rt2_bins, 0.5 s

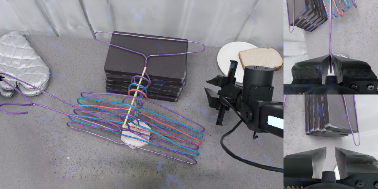R 429 -200 182, 68 37 -63, 72 -19 67, 17. L 438 373 206, 32 -64 -70, -70 34 -63, 5. Camera -3 1 872, 51 -2 -86, -1 -100 1

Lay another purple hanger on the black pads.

0 101 130 117 140 186 124 210 171 124 129 114 88 144 255
